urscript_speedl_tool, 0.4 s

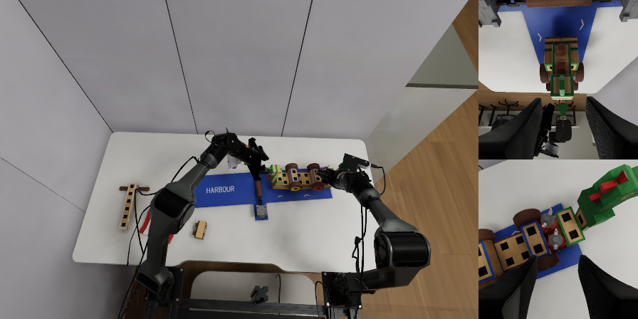R 349 950 440, 1 89 45, 94 14 -31, 46. L 95 892 469, 63 77 5, -8 0 100, 49. Camera 1089, 0 88 48, 100 0 0

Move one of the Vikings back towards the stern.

speedl(in_tool([-0.001, 0.001, 0.001, 0.00, 0.00, -0.01]), a=5) # right
rq_move(136) # right
speedl(in_tool([-0.001, 0.001, -0.001, 0.00, 0.00, 0.00]), a=5) # left
rq_move(129) # left
